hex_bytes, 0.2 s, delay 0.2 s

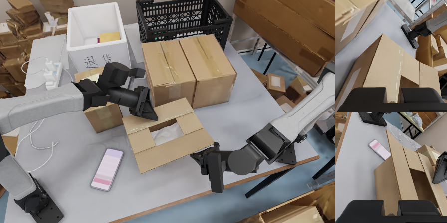R 84 610 259, -87 45 21, -13 -62 77, 0. L -47 579 383, 84 53 9, 46 -63 -62, 0. Camera 766, 0 81 58, 100 0 0

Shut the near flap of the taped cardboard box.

89F8A57EC800800800FFF800800800800800800FFF
